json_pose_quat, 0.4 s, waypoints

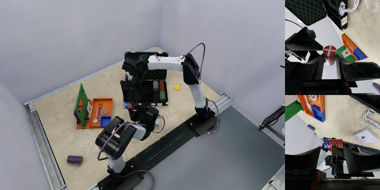R 278 36 169, -12 54 -83, -36 -80 -48, 84. L 255 46 139, 92 -24 -30, -14 53 -83, 38. Camera -248 336 980, 50 -36 -78, -58 -82 1
{"right": {"position": [0.278, 0.036, 0.169], "rotation": [0.270, -0.944, 0.157, 0.109], "gripper": 0.084}, "left": {"position": [0.255, 0.046, 0.139], "rotation": [0.466, -0.320, 0.741, -0.361], "gripper": 0.038}}

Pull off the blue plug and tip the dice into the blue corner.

{"right": {"position": [0.313, 0.014, 0.205], "rotation": [0.289, -0.955, -0.022, 0.060], "gripper": 0.085}, "left": {"rotation": [0.466, -0.320, 0.742, -0.361], "gripper": 0.025}}
